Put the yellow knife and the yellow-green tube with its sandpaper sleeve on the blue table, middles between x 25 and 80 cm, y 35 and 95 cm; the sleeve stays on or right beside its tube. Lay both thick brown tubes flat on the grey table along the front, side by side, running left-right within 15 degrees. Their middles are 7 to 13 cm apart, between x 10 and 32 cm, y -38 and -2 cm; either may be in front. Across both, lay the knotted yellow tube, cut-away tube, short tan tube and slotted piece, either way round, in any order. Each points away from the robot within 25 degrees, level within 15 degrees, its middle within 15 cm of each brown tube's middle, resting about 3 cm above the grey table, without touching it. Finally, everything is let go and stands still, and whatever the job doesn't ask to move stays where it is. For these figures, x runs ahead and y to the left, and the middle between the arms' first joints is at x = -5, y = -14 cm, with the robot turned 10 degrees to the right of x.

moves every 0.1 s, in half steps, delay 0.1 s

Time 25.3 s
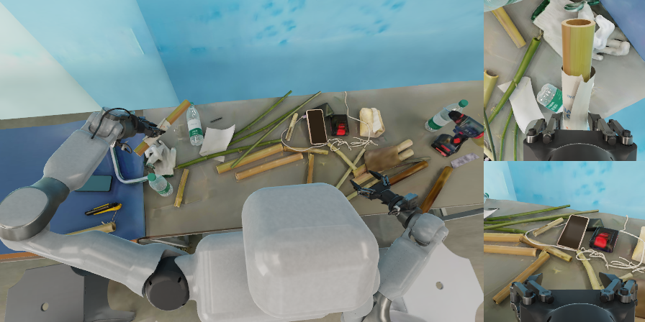C571 R615766328459556572588502548090e593746200 L414755373533586538421503561041e379653262

hold
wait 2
L480504501500496500490e498502498
L425518499499482496490e495508491
L348538490495464493490e489518478
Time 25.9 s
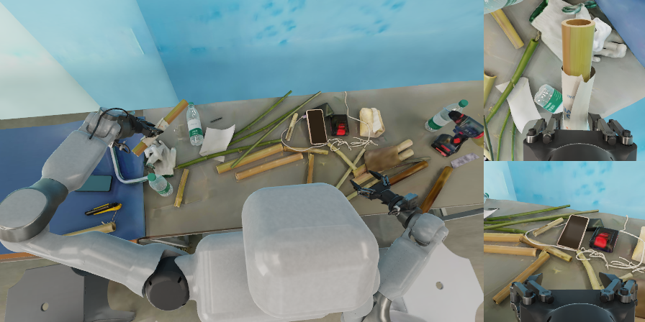C571 R615766328459556572588502548090e593746200 L409755373533586540418505557041e378654260

L274556472495450495490e484526467
L223562442497440495490e482530459
L193564404496434499490e480534453
L306538430497460504490e490522472
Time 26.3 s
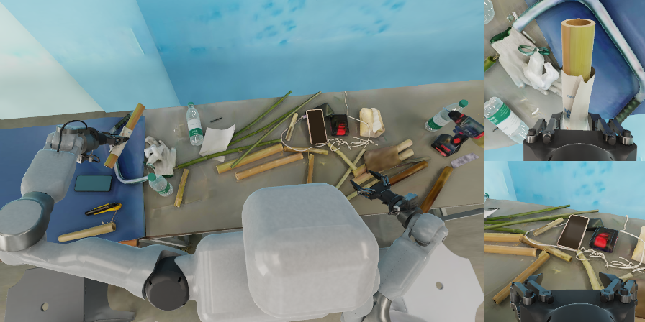C571 R615766328459556572588502548090e593746200 L357767362519586547403510520041e375659253

L309528410499462506490e490520472
L265520376503452507490e489526464
L310524388499462508490e490524470
L341514384497468510490e493520475
